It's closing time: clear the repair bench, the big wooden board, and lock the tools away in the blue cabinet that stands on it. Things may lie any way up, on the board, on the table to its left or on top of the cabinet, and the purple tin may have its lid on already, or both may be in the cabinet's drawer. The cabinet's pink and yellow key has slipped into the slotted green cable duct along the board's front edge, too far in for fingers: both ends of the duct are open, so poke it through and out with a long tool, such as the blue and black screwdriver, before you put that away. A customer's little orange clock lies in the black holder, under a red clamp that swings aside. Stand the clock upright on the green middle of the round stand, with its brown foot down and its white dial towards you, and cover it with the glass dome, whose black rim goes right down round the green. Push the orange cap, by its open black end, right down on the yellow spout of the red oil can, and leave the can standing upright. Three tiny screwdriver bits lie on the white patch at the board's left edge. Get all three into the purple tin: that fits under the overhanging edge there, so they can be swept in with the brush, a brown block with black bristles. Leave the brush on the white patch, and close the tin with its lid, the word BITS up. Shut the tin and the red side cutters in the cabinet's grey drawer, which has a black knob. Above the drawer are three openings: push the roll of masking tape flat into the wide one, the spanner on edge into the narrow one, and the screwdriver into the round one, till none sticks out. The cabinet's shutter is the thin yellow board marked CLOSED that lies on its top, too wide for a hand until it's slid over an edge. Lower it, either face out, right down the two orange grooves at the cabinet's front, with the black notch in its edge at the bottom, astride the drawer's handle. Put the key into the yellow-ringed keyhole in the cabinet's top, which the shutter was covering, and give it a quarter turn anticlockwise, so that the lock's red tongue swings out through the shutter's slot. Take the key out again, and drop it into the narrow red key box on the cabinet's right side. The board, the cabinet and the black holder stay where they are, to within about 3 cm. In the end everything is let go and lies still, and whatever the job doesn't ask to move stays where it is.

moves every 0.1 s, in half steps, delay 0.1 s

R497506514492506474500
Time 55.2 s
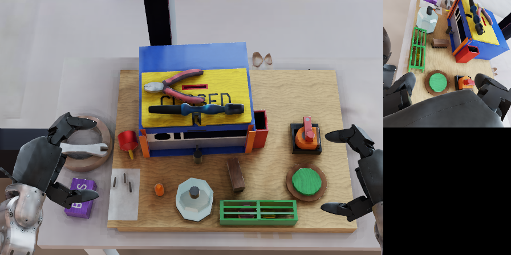C563 R549687326427561532507460591095e568671253 L457684331589541520497463593095e430674258

R496512530485514451500
R494518538480518431500
R498522538478520427500
R502524532478520433491
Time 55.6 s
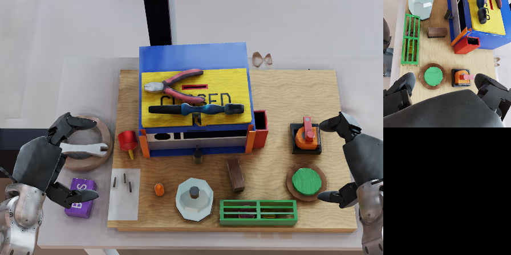C563 R548687332448580530502466594095e569669260 L457684331589541520497463593095e430674258

R504520526480518441491
R505518518485514455474
R507518512488512465477
R507514512492510470465
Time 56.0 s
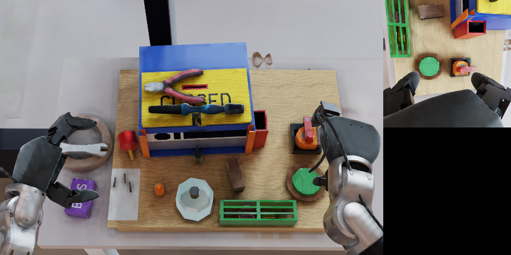C563 R547690337478595524500476597079e566665271 L457684331589541520497463593095e430674258

R505508514494508472474
R503506518494508470467
R503504520492510468476
R504508528487514451485
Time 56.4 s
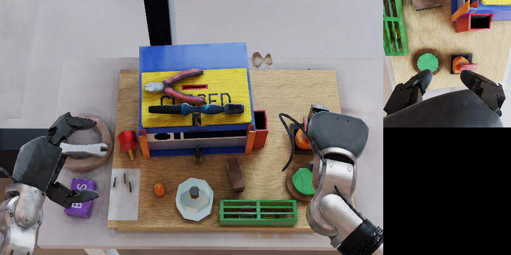C563 R546692339493598519500481598042e563664277 L457684331589541520497463593095e430674258

R502514534484518437494
R506514542484520425500
R510520537479522421500
R526522531486520435500
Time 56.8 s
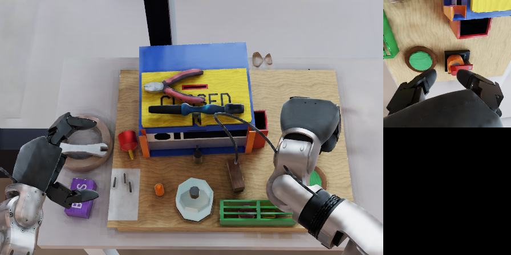C563 R543695345527596508502491600033e551661288 L457684331589541520497463593095e430674258

R525524523491514450500
R535524514498510470500
R527520512501504482500
R523510509502502492500
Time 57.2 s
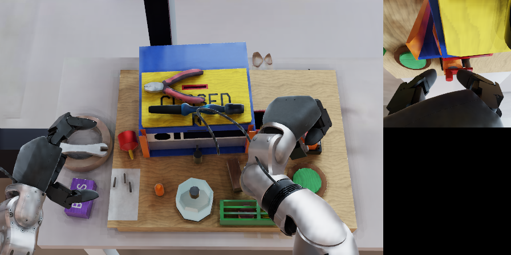C563 R545701348550587499508497600033e537663292 L457684331589541520497463593095e430674258

R512500505502502494500
R508498502500502496469
R506498500500500496469
R504496502500500496479
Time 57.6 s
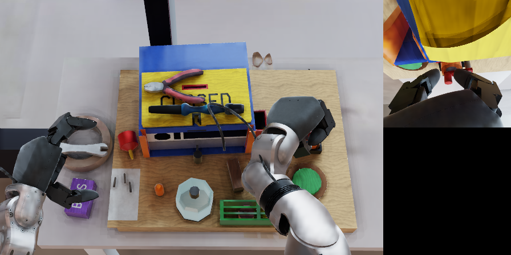C563 R547702349551586499509496600015e535663292 L457684331589541520497463593095e430674258

R498490504502498496495
R500490504
R500492504
R500492504
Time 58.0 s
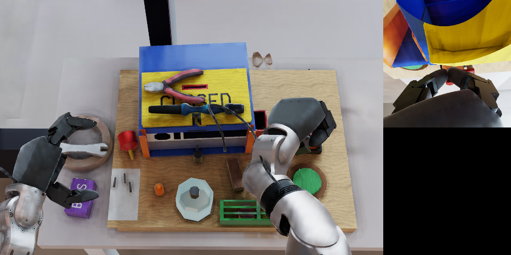C563 R547702348551586498509497600000e535663292 L457684331589541520497463593095e430674258

R500494504
hold
hold
hold
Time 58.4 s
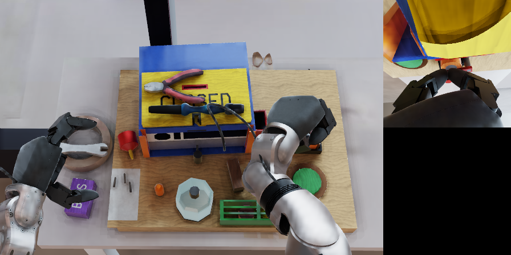C563 R547701349552585499508496600000e536663292 L457684331589541520497463593095e430674258

hold
R506500502500484500500
R514500501500468500500
R510504503500454500500
R504504504500452502500
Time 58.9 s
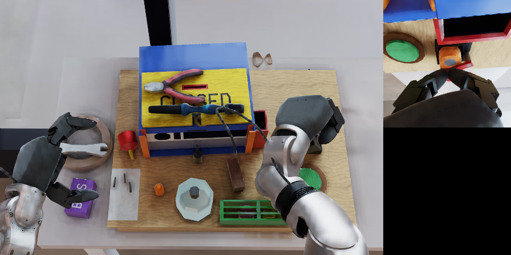C563 R551701349553585505499495600000e543663290 L457684331589541520497463593095e430674258

R504504506498452502500
R506502508498452504500
R509502510498454504500
R503504510498454506500
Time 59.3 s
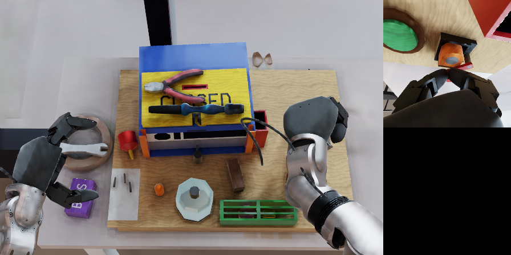C563 R553701351551584520469496595000e553661287 L457684331589541520497463593095e430674258

R505504512498456506500
R505502512498456508500
R504504508498472508500
R506502508498474508500
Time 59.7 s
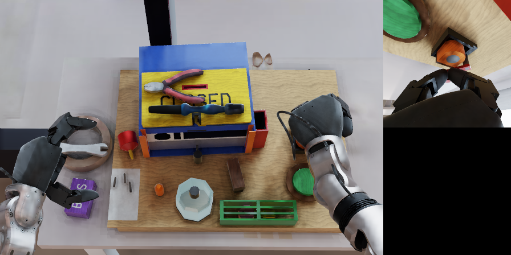C563 R554702352544584532444497583000e558659285 L457684331589541520496463593095e430674258

R509496514500472506500
R509496512500476506500
R509496512500474504500
R509498514500470504500
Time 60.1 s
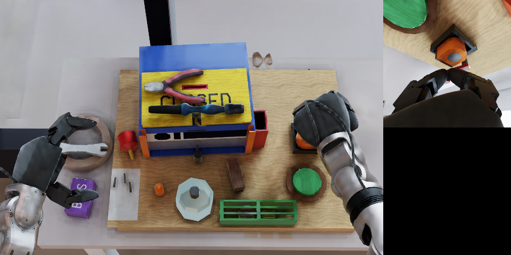C563 R555702354536585539430497572000e559657286 L457684331589541520496463593095e430674258

R511498509498476504500
R510500503498490504500
R510500499
R504498502
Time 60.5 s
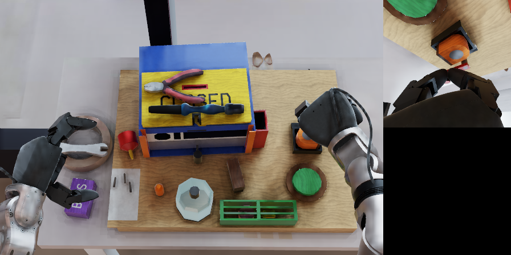C563 R556702356530585543422497562000e556657288 L457684331589541520496463593095e430674258

R502496502
R502496502
R502496502
R502496500
hold
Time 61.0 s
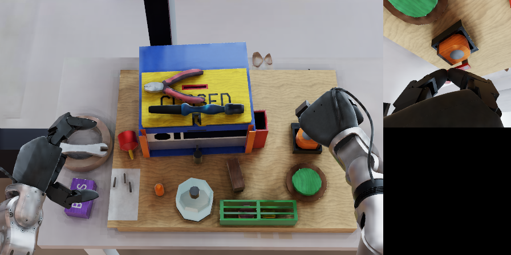C563 R556701356530585543422496562000e556657288 L457684331589541520496463593095e430674258

hold
hold
hold
hold
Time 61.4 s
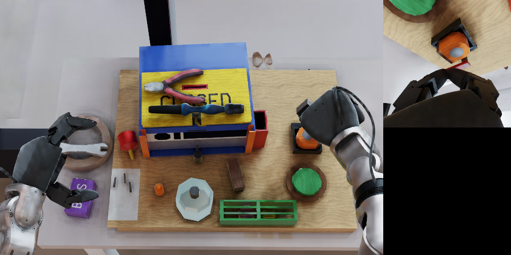C563 R556701356530585543422495563000e558656287 L457684331589541520496463593095e430674258

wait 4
R497486490
R493470478
R489458479500514500500
R473458484498528502500
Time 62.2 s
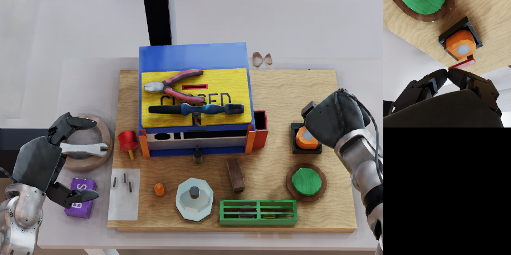C563 R558698353532585541424497565000e561655285 L457684331589541520496463593095e430674258

R471470492498536504514
R484480497498540504513
R492488500500538504528
R492490500500532504525
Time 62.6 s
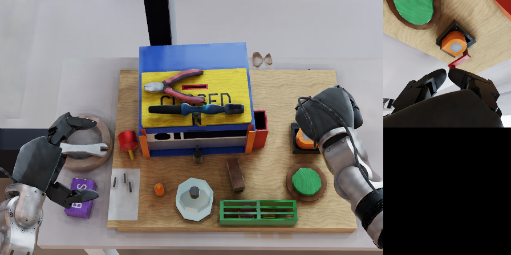C563 R554694351539586532439498579006e563654283 L457684331589541520496463593095e430674258

R494488500500530502537
R496488500500530500531
R492486502498542500524
R492480502498554500517
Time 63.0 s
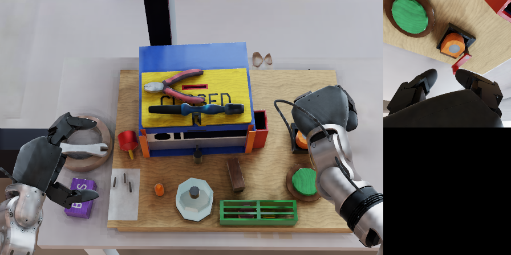C563 R553694350543588521456500590033e561655285 L457684331589541520496463593095e430674258

R492484502500538498512
R506488502504520496509
R506492504504504496507
R498494506504498496506
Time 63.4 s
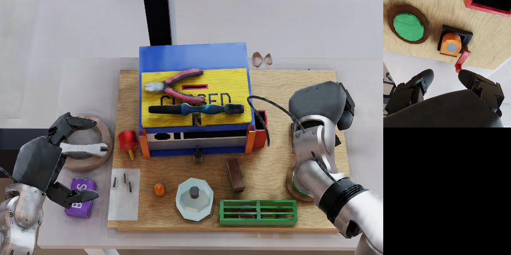C563 R553693350545589510476502597041e556656288 L457684331589541520496463593095e430674258

R496494506504498496505
R496494506504496496505
R498494504504498498505
R498494502502498498505
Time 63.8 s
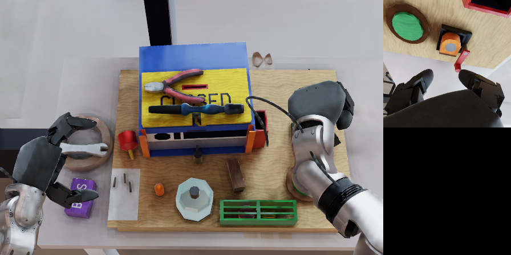C563 R552693351546588511476501597042e556656288 L457684331589541520496463593095e430674258

R500496502502498500505
R498496502500498500505
hold
hold
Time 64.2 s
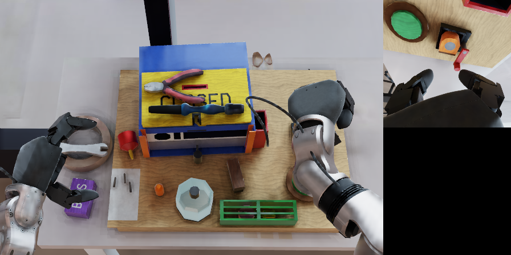C563 R552692351547588512475501597043e556656288 L457684331589541520496463593095e430674258

hold
hold
R484522499
R468540498
R476534499
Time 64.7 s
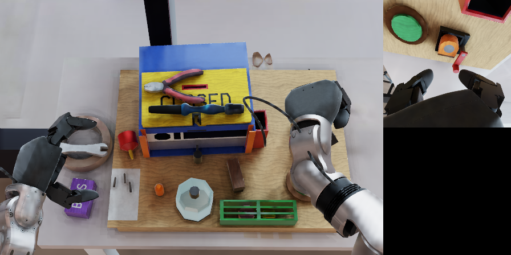C563 R548695351545588512474501596043e554657289 L457684331589541520496463593095e430674258

R486530499
R484532499502502498500
R480534497
R488526497
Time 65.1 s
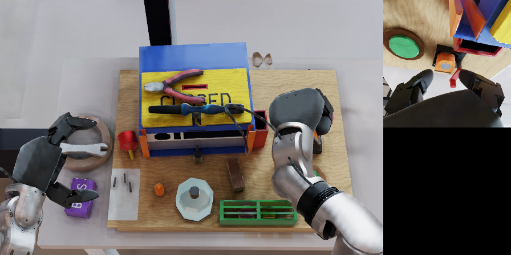C563 R545699351545589512474500597043e550661289 L457684331589541520496463593095e430674258

R496516498
R502510498
R504514498
R504520498
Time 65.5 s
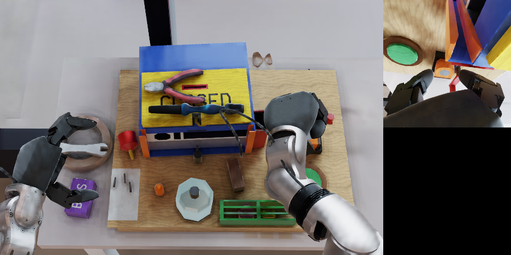C563 R544701351545588512475499597043e547662290 L457684331589541520496463593095e430674258

R504522498
R504522498
R502522498
R504526498
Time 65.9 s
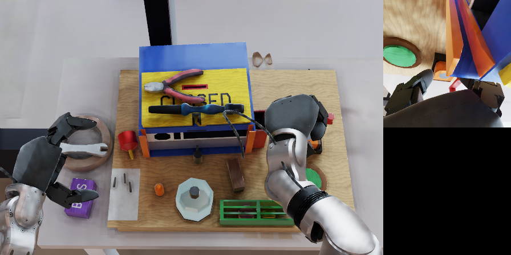C563 R545704351546588513475499597043e546663289 L457684331589541520496463593095e430674258

R504522498
R504514496
R500510496
R498508496498500500460
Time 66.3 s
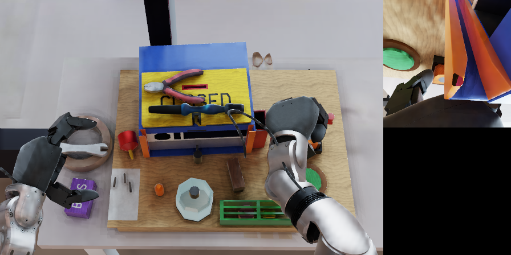C563 R545706352546588513475499597043e545664289 L457684331589541520496463593095e430674258

R498508496498500500460
R498508496498500502468
R498506496498500502469
R498506496498500500469
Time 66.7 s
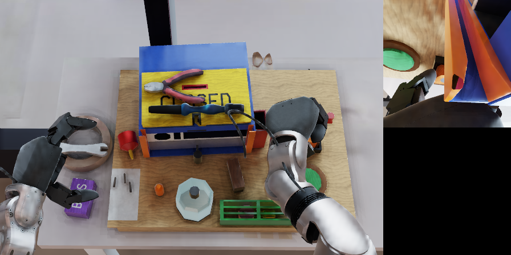C563 R545706352546588513475499597034e545664289 L457684331589541520496463593095e430674258

R500506496498500500469
R500506496
R500504496
R500504498
R500504498
R500504498
R500504498
R498504498
R500504498
R500482498
R500460500500500502490
R498456492503500522490
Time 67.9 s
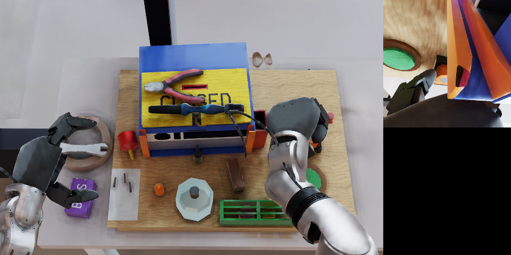C563 R545706351546588511476501597034e546664289 L457684331589541520496463593095e430674258

R501454490508502542490
R493464484510500562490
R491470481510500570490
R491470483512500573490
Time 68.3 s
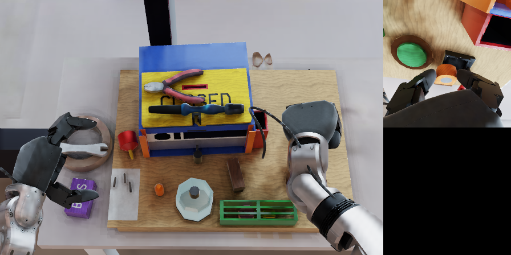C563 R547702346524597509478496597034e556663284 L457684331589541520496463593095e430674258

R495464484514502575490
R493466484513500575490
R495466484512500573490
R499468484512502573490
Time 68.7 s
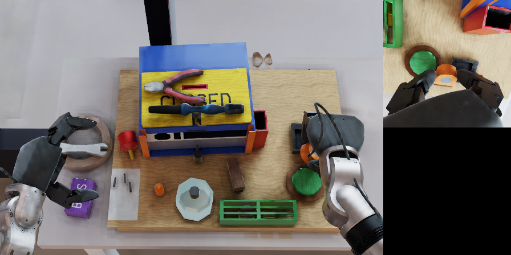C563 R548701341482598513485484598034e564664275 L457684331589541520496463593095e430674258

R501466484512502573490
R507460488516504573490
R511460485514506571490
R511460485514506571490
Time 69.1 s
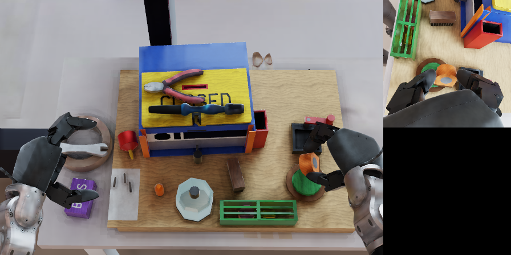C563 R547700335443581515495479598034e567667267 L457684331589541520496463593095e430674258

R511462485514506571490
R511484489511504557490
R514504493511504543490
R510504499507502524490
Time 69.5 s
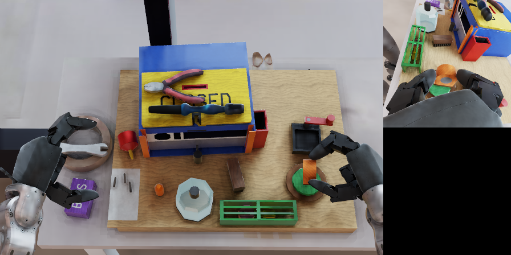C563 R547699331417552519507476597034e566671263 L457684331589541520496463593095e430674258

R510496501507502510490
R508484506506502502490
R506484506
R506486506
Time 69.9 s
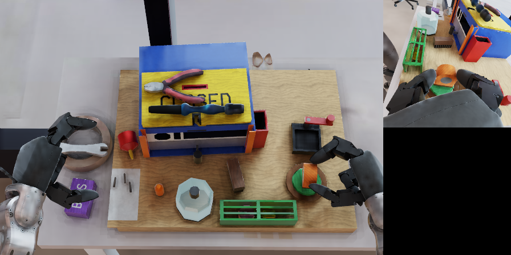C563 R548701331414546520509475597034e565672263 L457684331589541520496463593095e430674258

R506486506
R504490506
R502494504
R502496502
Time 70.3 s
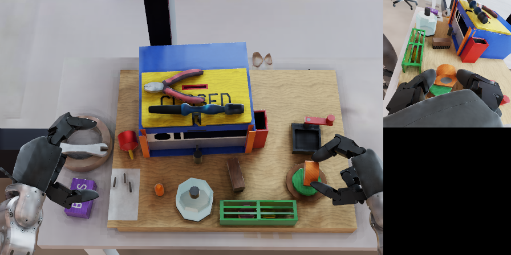C563 R549699331414546521510474596034e565672263 L457684331589541520496463593095e430674258

hold
hold
hold
hold
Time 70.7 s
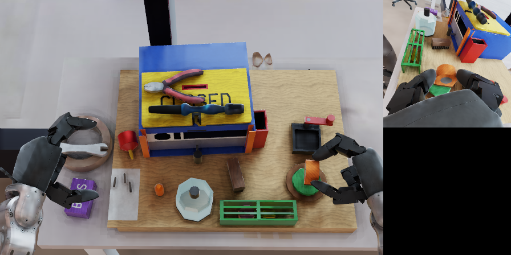C563 R549699331414545521510474596034e565672263 L457684331589541520496463593095e430674258

R500506498500502504490
R500512496500502506490
R500512496500502508490
R500516494500502506490
R498516494500502508490
R498520496
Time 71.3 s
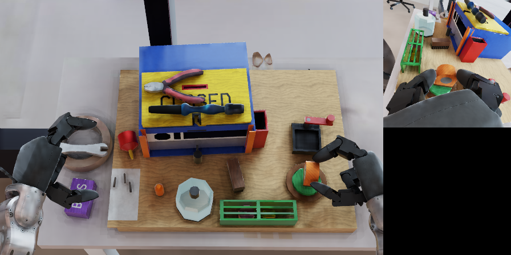C563 R549700331412542523512473596034e564673263 L457684331589541520496463593095e430674258

R500520496
R498516496
R496510496
R496506498
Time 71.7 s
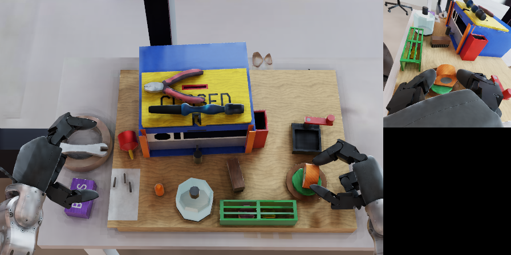C563 R549703331412540525515473595034e562674264 L457684331589541520496463593095e430674258

R496506498
R494506496
R496506496
R496504498
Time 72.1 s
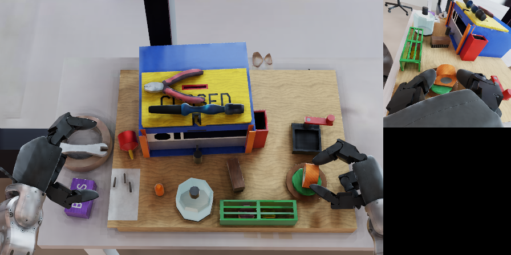C563 R549703331411539525514473595034e562674264 L457684331589541520496463593095e430674258

R498504498
R498504498
R498504498
R498504498
R498504498
hold
R500500500
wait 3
R502500500500500500517
R502500500502500500517
R502500500502502500513
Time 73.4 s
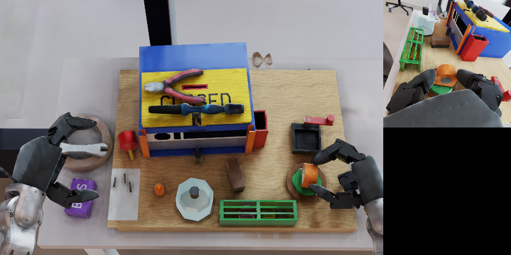C563 R549703331411540524514473595035e562674264 L457684331589541520496463593095e430674258

R502496502502502500509
R502496502502502500507
R502496502502500500506
R502496502502500500505
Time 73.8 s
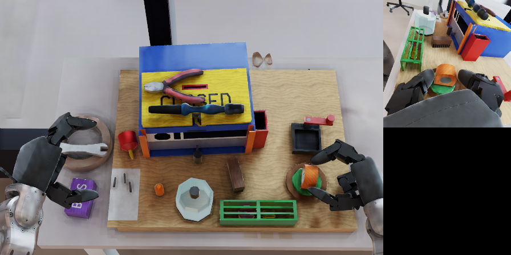C563 R548703331411540524514474596040e562674264 L457684331589541520496463593095e430674258

R502498502502500500505
R500498502502500500505
R500496502502500500505
R498496502500500500505
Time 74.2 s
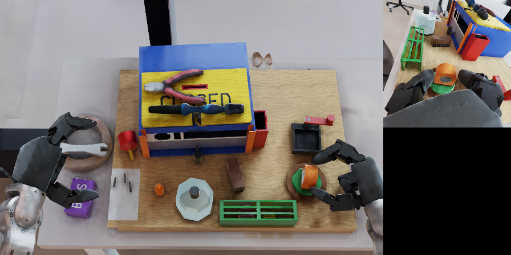C563 R549703331411540524514473595041e562674264 L457684331589541520496463593095e430674258

R500498502500500500505
R510482497
R522466495
R516450495496500494500
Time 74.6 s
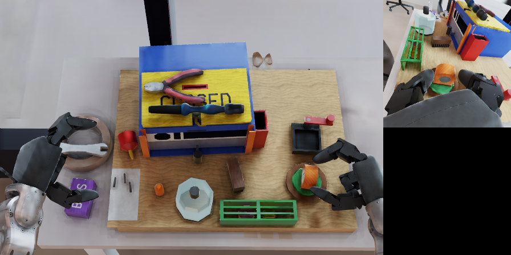C563 R551701330412542523513473596041e564672263 L457684331589541520496463593095e430674258

R508440500493502488500
R504460502482504465500
R498484504473504450500
R498506504466506436500
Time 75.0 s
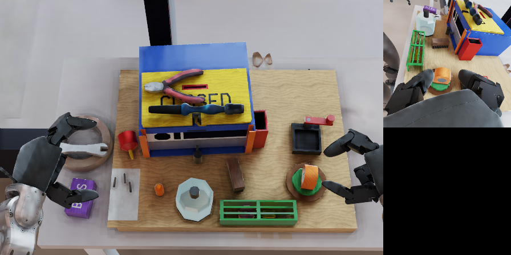C563 R552693330419554521510478597041e569668261 L457684331589541520496463593095e430674258

R500512502466506432500
R504514502466508430510
R510516499464508428510
R514516499464510428510
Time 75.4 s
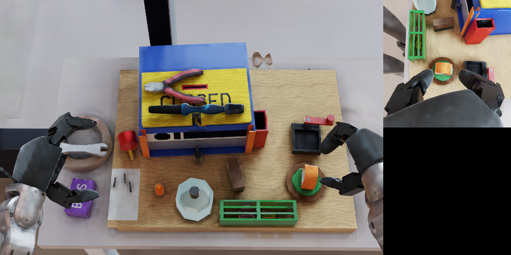C563 R551694332447584508506494600043e571661267 L457684331589541520496463593095e430674258

R518516497464510426508
R520520495464512426507
R520520495464510426506
R520514497477508449505
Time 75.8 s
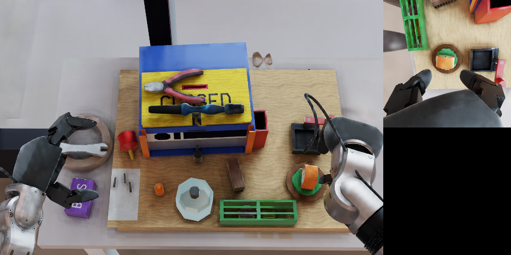C563 R551695333486598489508512599047e567656278 L457684331589541520496463593095e430674258

R524512495488508473505
R516506495497506490505
R506498502502502496505
R504496504504502498505
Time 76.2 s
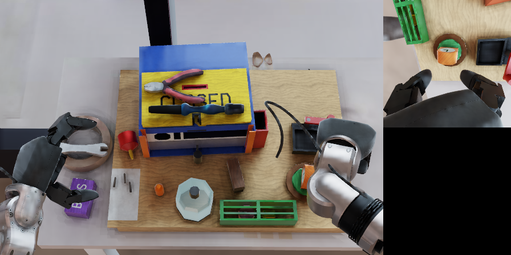C563 R553697331501598481513519597048e564654283 L457684331589541520496463593095e430674258

R504496504504502498505
R502496504502502498505
R502496504502500500505
hold
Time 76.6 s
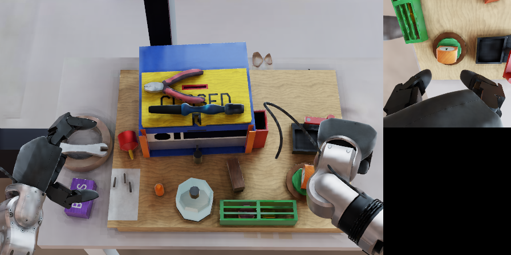C563 R553697332502598482514518597048e564654283 L457684331589541520496463593095e430674258

hold
hold
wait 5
R482510501500502500500
R468518502500504500500
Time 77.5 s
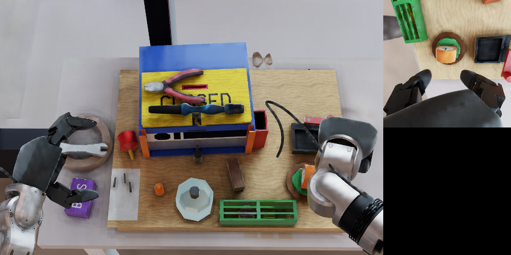C563 R553697332502598482514517598048e563654283 L457684331589541520496463593095e430674258

R464520502
R478512501
R488512503500502496500
R490516503
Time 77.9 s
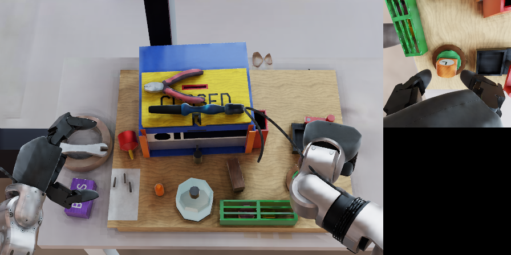C563 R548700332501598482516518597048e560657285 L457684331589541520496463593095e430674258

R490518501
R492514500502502498500
R494516498
R498516498
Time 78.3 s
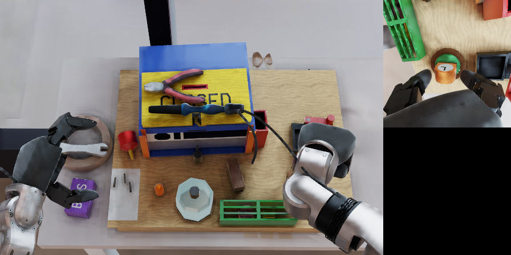C563 R546703332501598482517518597048e558658286 L457684331589541520496463593095e430674258

R500516500
R498514500
R496508500
R496504500
